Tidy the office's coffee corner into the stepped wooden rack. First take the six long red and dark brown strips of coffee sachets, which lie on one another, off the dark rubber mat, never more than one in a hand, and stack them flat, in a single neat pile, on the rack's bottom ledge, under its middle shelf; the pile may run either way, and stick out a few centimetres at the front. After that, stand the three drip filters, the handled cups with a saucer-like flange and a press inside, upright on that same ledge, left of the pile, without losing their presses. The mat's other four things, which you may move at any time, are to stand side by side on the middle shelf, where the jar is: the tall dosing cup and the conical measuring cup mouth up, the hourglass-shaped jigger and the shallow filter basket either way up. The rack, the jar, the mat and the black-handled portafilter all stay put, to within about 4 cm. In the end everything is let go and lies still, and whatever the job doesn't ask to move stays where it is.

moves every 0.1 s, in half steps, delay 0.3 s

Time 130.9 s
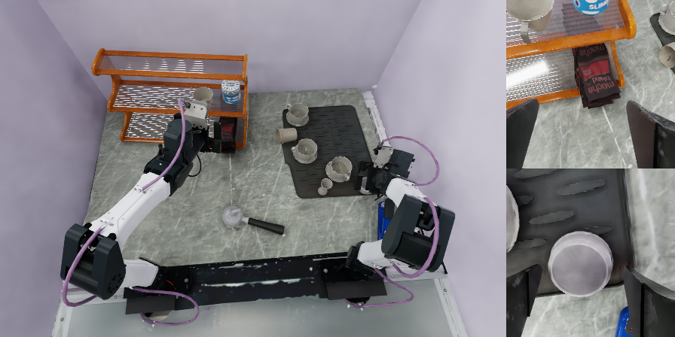C564 R607736353505583556599502488080 L473688374533535588594499465086

L684558511506570496500
L685544519510568493500
L679540516515560489500
L672550512513554489500
L654562503511544491500
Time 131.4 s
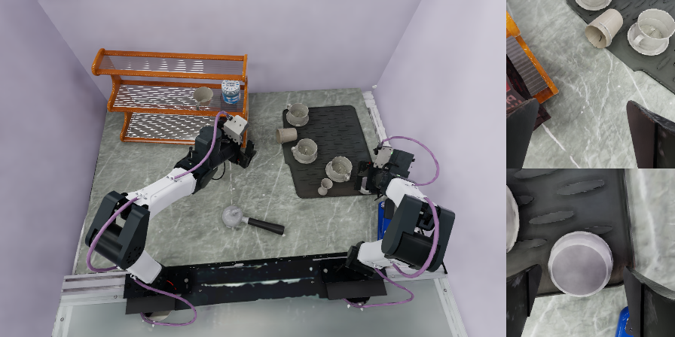C564 R607736353505583556599502488080 L504702376566534567571498430086

L638566500508536492500
L610552498508526494500
L592540501508520494500
L566518504506514494500
L548506503506510494500
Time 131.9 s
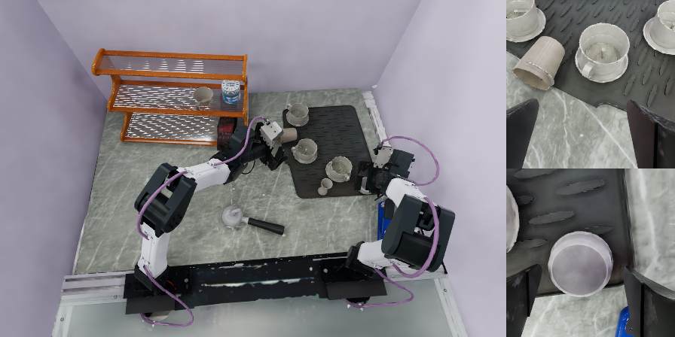C564 R607736353505583556599502488080 L533717379583529548550498414086

L530502498504506496500
L520502493
L517504491
L515508489
L515510491
